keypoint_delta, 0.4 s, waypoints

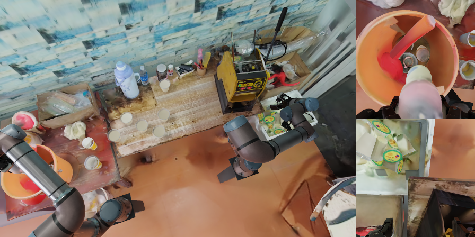R 677 1285 627, -17 89 43, -93 0 -36, 88. L -804 1052 164, 8 98 -17, 89 1 45, 62. Camera 1511, 0 93 38, 100 0 0

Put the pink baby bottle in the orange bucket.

R500500500 L464499462484500504531500503
